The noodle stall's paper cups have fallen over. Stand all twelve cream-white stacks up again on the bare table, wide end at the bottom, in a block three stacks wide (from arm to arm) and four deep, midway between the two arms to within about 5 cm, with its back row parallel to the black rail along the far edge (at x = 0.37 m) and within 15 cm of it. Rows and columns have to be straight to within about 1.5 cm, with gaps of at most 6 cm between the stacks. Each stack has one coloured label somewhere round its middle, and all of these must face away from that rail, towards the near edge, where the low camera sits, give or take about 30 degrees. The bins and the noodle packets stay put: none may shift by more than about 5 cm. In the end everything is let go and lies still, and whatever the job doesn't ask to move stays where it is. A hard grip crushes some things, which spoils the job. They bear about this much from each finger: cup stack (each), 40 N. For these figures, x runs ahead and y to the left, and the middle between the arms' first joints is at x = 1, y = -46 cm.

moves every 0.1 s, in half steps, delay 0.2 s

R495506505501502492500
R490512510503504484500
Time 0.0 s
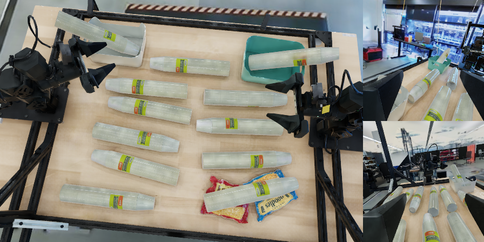C572 R554670321401492514513517598080 L451672354592498540539480410080

R475526526504506464500
R463542538506508446500
R452552552504510432500
R445562559502510423500
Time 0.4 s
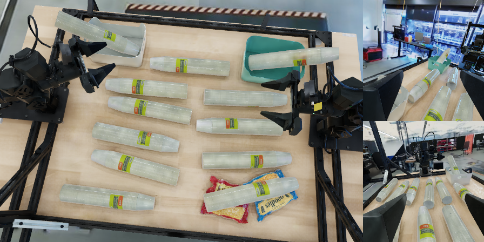C572 R550675325403514518519512597080 L451672354592498540539480410080

R440562570502508421500
R438560572500504421500
R435558580500504421500
R432556581500502421500
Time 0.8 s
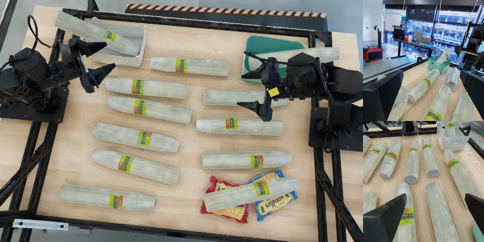C572 R539690338426564523527497596080 L451672354592498540539480410080

R434550584499500425500
R436546584499498429500
R436536582503496442500
R439532576503496450500
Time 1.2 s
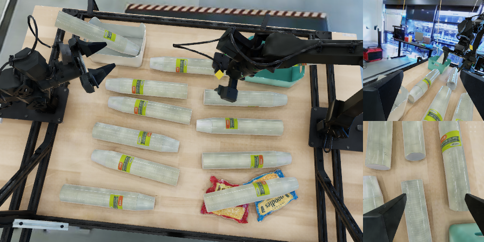C572 R526701354469593521522485596080 L451672354592498540539480410080

R450524562503496462500
R460518550503498472500
R474512532503498484500
R484506521503498492500
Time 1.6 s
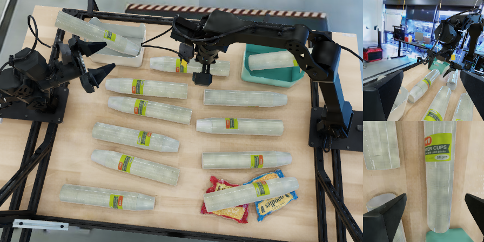C572 R516707367495597522514478597080 L451672354592498540539480410080

R494504511
R497502504
hold
hold
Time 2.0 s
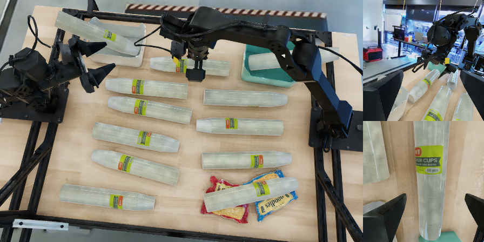C572 R513708370499597524513477596080 L451672354592498540539480410080

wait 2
R500518502500500500494
R499538506500498500494
R497552508
R499556508
R499538508
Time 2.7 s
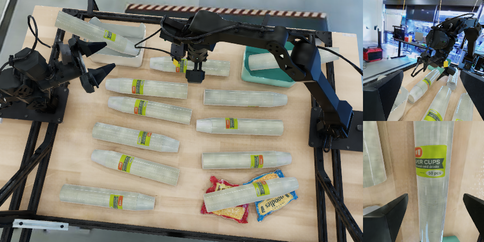C572 R513714371498597524512477597074 L451672354592498540539480410080

R499522506
R499508504
R502504500
hold
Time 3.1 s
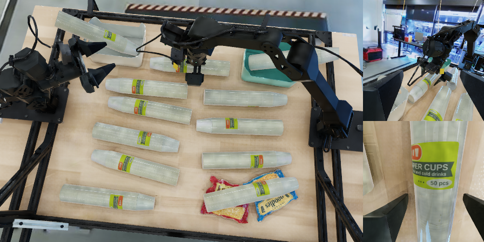C572 R513720372498597524512477596074 L451672354592498540539480410080

hold
hold
hold
R500500502500500502460
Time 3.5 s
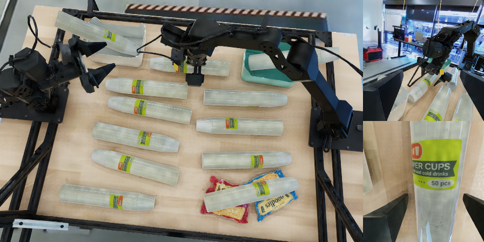C572 R513720372499597524512477597074 L451672354592498540539480410080

R498500500500500502460
R500500500500500500460
R500500500500500500460
R500498500500500500460
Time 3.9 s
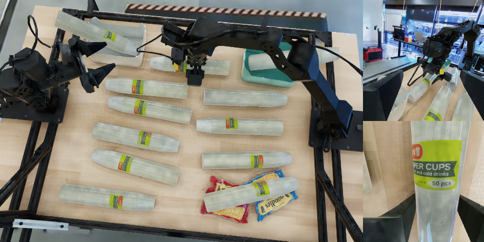C572 R513720372498597524512476596049 L451672354592498540539480410080

R500500500500500500460
R500484502 L505504495499502506500
R500470500 L510510492500504512500
R495440505503504507490 L522524478501512529500
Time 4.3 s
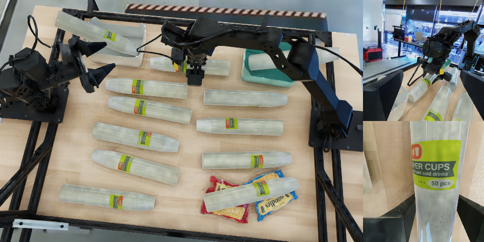C572 R513719372498597524512477596049 L451672353592499539538480410080

R492416513508508514490 L532538469503518541500
R473422536520518536490 L540548457503522551500
R458440551529528554490 L543552453504524558500
R446458563535532563490 L541550455506524558500
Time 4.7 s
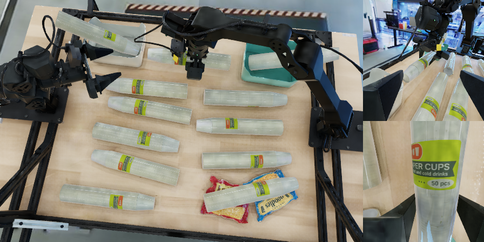C572 R511705374489595530519473594049 L457679347593522529532490406080

R440460562537530566490 L538550458508522554500
R443464559536528568490 L534548457509522550500
R445464557536526568490 L532546459509522548500
R454466553535526567490 L529544463510520547500
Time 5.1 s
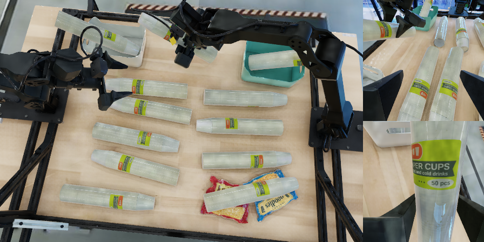C572 R500697388460572557552467579049 L465690338581557517517505402080

R461468548535526567490 L529540463510522545500
R470472543532524569490 L527536464511520541500
R476476540531522567490 L526536466511520539500
R484484532524518559490 L524532470510518534500
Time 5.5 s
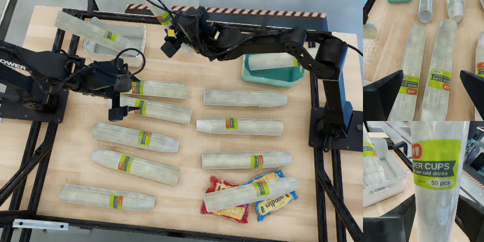C572 R492690398447532579577481560049 L471698331561578512499515401080

R491490525521516551490 L521524475509516528500
R497496516514510535490 L513516484507512519500
R499496508510506522490 L508510489504508513500
R499500504504504511490 L503504496501502506500
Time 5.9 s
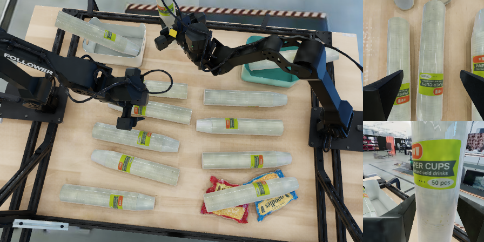C572 R490688403451500587587502549049 L475703326546588511485520403080

hold
hold
hold
hold
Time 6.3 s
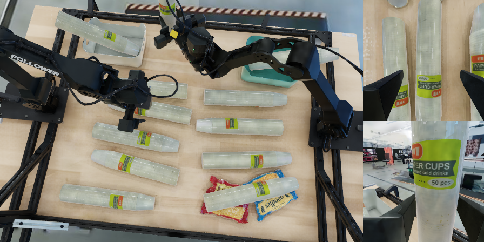C572 R490688403452496587587504548049 L475704326544589511484520403080

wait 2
R498508498 L503524505500500500485
R498518498 L507546507500500498485
R500524500 L508562512500502498490
R500526500 L506564513
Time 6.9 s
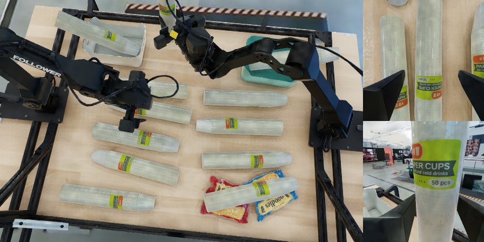C572 R490689403452496587587504549049 L476708326544589511484520403067

R500518502 L502548511
R500510502 L501528506
L501512504
L500506502
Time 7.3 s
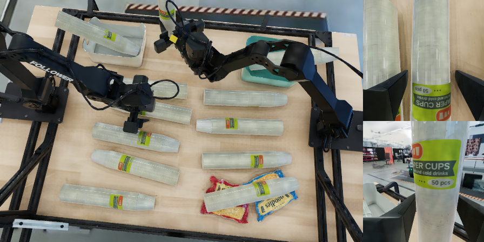C572 R490693403452496587587504549049 L476717328544589511484520403066

hold
hold
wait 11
R500502498500500500525 L498500502500500500460
R500500498500500500525 L498500500500500500460
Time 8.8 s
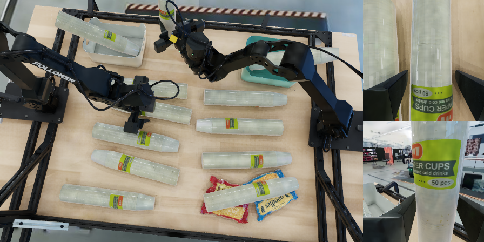C572 R490693403452496587587504548049 L476718328544589511484520403066

R500502498500500498522 L500500500500498500460
R500502500500500498505 L500500500500500500460
L500498500500500500460
L500500500500500500460
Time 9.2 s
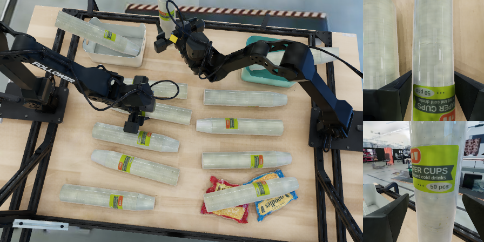C572 R490693403452496588587505548073 L476718328544589511484520403049

hold
R509502485 L498484500
R518502471 L500466500
R532504445 L494430511508512512490
R542502428 L488404522518522522490
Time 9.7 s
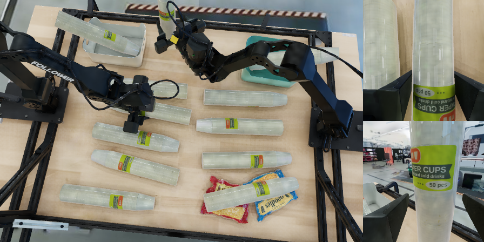C572 R492693400452496588587504548073 L476715328544589511484520403049

R537502430494496497500 L474404540530540536490
R527500440493494495500 L466418551536552547490
R524500435488488488500 L469426561537558552490
R523500421483484481500 L474428562537558552490
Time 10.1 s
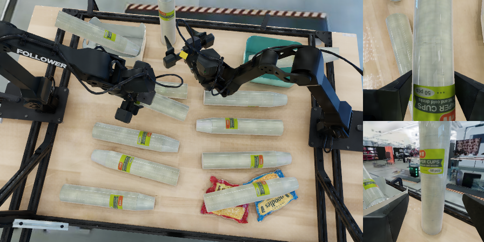C572 R498693387450499587587504550073 L472698335526595518455528415049

R521502408480480476500 L487428571538560550490
R518504404478478474500 L495426572538562548490
R508506392479474472500 L514432578540560546490
R499508382479470470500 L530436583545560545490
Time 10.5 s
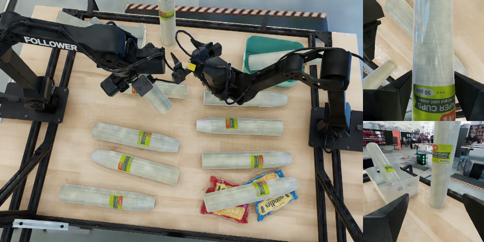C572 R502693367440521577578498562073 L470682349502592538413520456049

R479516370477466467500 L563452591550554538490
R464520363476462465500 L588468595551548532490
R447520364476462465500 L609490591549534519490
R440524369476464465500 L616504586547526511490
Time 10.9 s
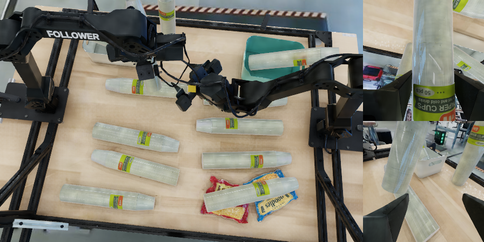C572 R497696345432544559563493578073 L480675365498578563401505491050

R435524374475464467500 L616516588546516504490
R435526376475464467500 L613520592543510498490
R440522392481468472500 L590522587535502496490
R448518407482472474500 L570520582530496493490
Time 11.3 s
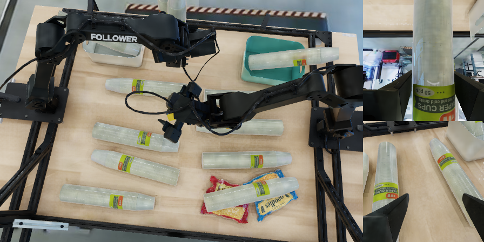C572 R484702319433568532540496592073 L503679383506555583400501506050

R465510437489480484500 L544512559521496496490
R479506460494488491500 L528508538513496496490
R491504482497494495500 L514500515507498497490
R497502495 L503498505
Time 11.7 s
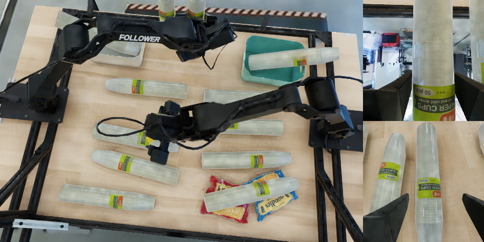C572 R476705305439578516526500597073 L513683396506542591400502505050

hold
hold
hold
hold
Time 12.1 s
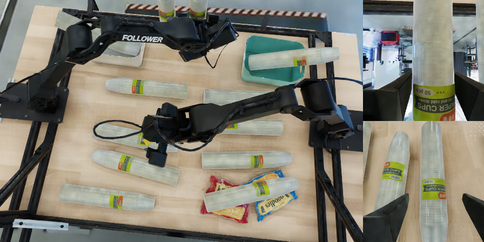C572 R476705304440579515525501597073 L514683396505540591400503505050

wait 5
R502526500 L500508502
R502548500502500500500 L502518502
R502564500 L502524502
R500566500 L502526502
R500548500 L500520502
R500530500 L500512500
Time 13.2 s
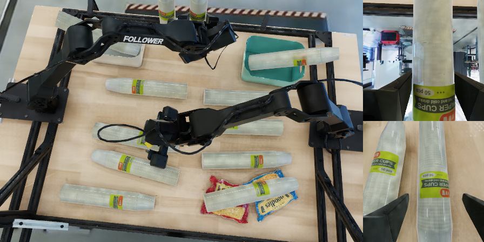C572 R476716304440578515525500597073 L514687397506540591400503505050

R500512502 L500506500
hold
hold
hold
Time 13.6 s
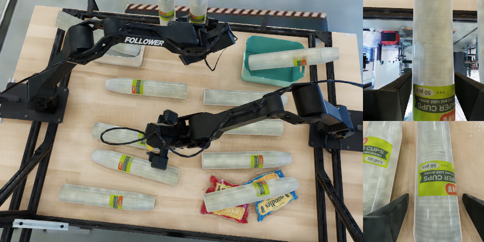C572 R476720304440578515525500597073 L514688397506540591400503505050

hold
R500500500500502500460 L500502500498500502525
R500500500500502500460 L500502500500500502525
R500500500500500500460 L500498500500500502522
R500498502500500500460 L500500498500500500505
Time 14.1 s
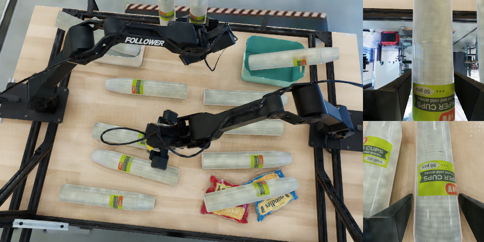C572 R476720304440578516525500597049 L514688397505541591400502505068

R500500500500500500460
R500500498500500500460
R500500498500500500460
R500482500 L501494486
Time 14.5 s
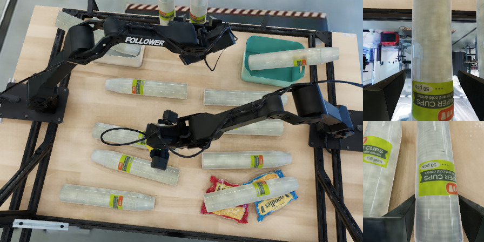C572 R476720304440578516525500597047 L514688397505541591400502505073

R500464502 L499486469
R512438510511494496490 L498476447
R525416521523488494490 L494470430
R551420544545476486490 L491472439491500492500
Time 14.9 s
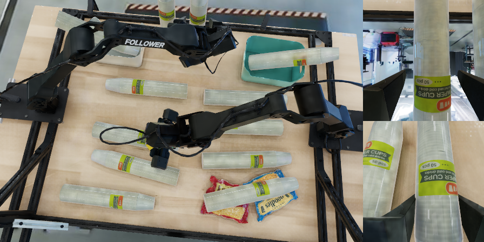C572 R477715304441579516525498597047 L514686391505541591400502505073

R572436560563468477490 L485480459482500487500
R581446570570464472490 L474490475460496474500
R579446571568466472490 L464496477442494463500
R573444570564466473490 L460498476431492455500
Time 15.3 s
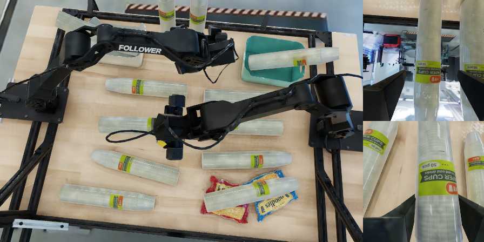C572 R489699315447577535501460591047 L511681381508551586401511503073

R570448572560468472490 L458498476429490455500
R568442582556470470490 L458494464429488453500
R569438590555468467490 L456494453429486455500
R564434605547470466490 L458502441438482458500
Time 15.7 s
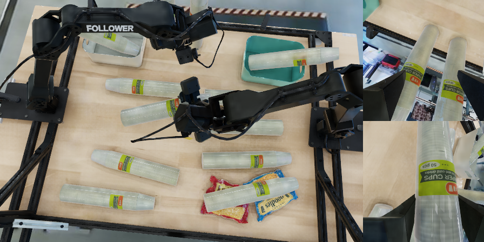C572 R502687329450569553471430565047 L502680376524581554410539481073

R562434615543470463490 L459506436446480462500
R561442621538474458490 L457520435457472470500
R561448623537476456490 L455528437462466475500
R561464623536474446490 L448546438467454480500
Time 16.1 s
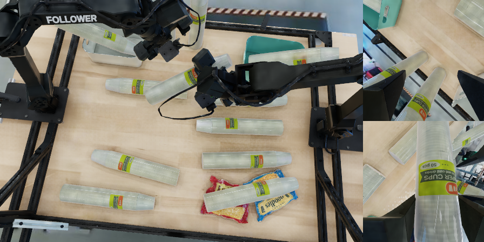C572 R514674351455563563441426532047 L494680364541587526427548452073

R563478625536472437490 L444556439469446482500
R559492625533472431490 L441568443469442482500
R555502622529472428490 L441574445470440484500
R543510608526476436490 L448568452472446487500
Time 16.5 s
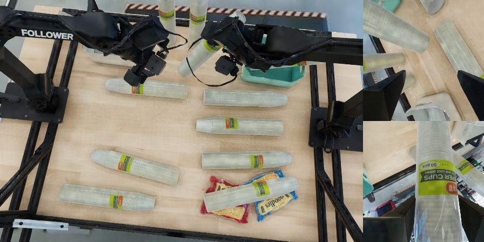C572 R526670375469564570412453503046 L483690352544587523457543421073

R534510592522480445490 L455560457476452487500
R521508563515486462490 L470540472485468491500
R515506541509492475490 L481526482491480494500
R505500517504498491490 L493510495496492497500
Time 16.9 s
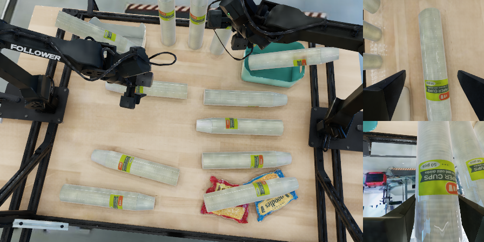C572 R534673393483563576402492484046 L474702343543587524490531405073

R503498507 L498504498
hold
hold
hold
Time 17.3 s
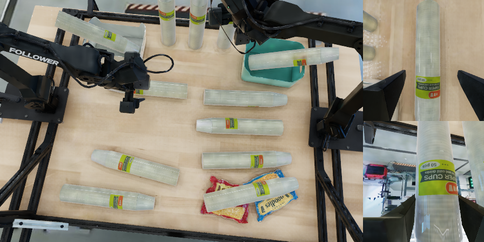C572 R535674395484562577401496483046 L473703343543587524493530405073

R498508500 L500522510
R496516499500500502490 L503546519
R496522499 L502562521
R498526502 L502562521
R498518500 L501546516
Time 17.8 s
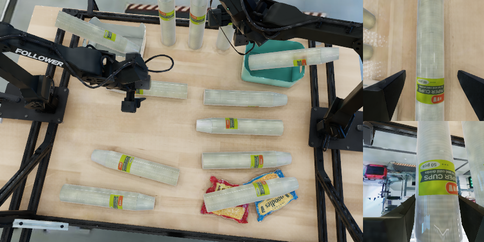C572 R534676395484562577401495484046 L473711346543587525493530405073

R500512500 L501528508
R500506500 L502512502
L500504500
hold
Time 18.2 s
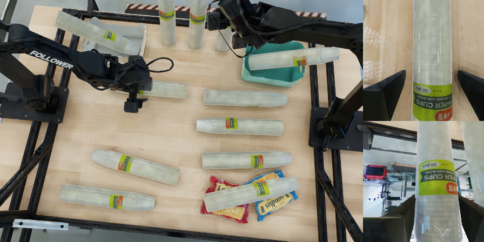C572 R534679395484562577402495484046 L473717348543587525493530405073

hold
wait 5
R500498500500500500528 L500500500500500500460
R500498500500500500528 L500500500500500500460
R500500500500500500524 L502500500500500500460
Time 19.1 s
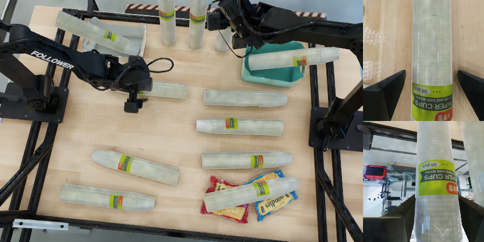C572 R534679395484562577402495484048 L473717348543587525493530405062

R500500500500500500507 L502500500500500500460
L500500500500500500460
L500500500500500500460
L500500500500500500460
